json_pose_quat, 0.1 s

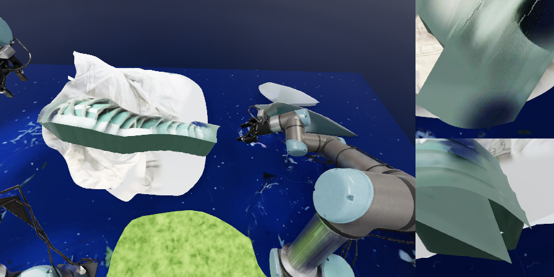R 601 -229 186, 21 73 -64, 94 -34 -7, 87. L 626 666 431, -1 -5 -100, -100 7 0, 87. Camera 3 1 996, 57 -7 -82, -4 -100 6
{"right": {"position": [0.601, -0.229, 0.186], "rotation": [0.268, -0.751, -0.509, -0.325], "gripper": 0.087}, "left": {"position": [0.626, 0.666, 0.431], "rotation": [0.022, 0.681, -0.732, 0.017], "gripper": 0.087}}

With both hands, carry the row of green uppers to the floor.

{"right": {"position": [0.605, -0.189, 0.151], "rotation": [0.272, -0.751, -0.507, -0.324]}, "left": {"position": [0.613, 0.674, 0.372], "rotation": [0.019, 0.680, -0.732, 0.015]}}
